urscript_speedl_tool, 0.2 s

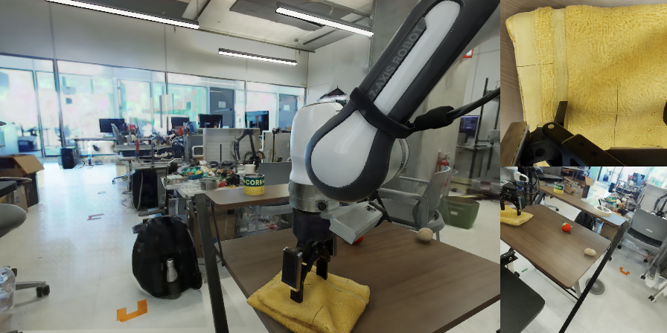R 121 308 431, 2 100 0, -69 2 -72, 89. Camera 332, 0 16 99, 100 -2 0

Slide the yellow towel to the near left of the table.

speedl(in_tool([0.058, -0.097, 0.001, 0.00, 0.00, -0.03]), a=5)
rq_move(1)
